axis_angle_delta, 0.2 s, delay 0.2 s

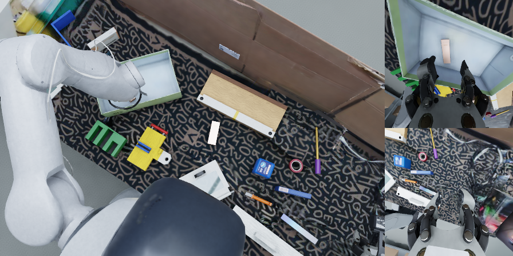R 331 -446 236, 50 18 -85, 34 -94 0, 41. L 356 380 83, 11 23 -97, 92 -40 0, 55. Camera 185 14 1272, 14 9 -99, 53 -85 0

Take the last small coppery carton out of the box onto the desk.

right position: 0.0 0.0 0.0; gripper: 4.0
left position: -0.2 1.1 -1.2; rotation: 0.12 0.12 0.99 1.7; gripper: 5.6
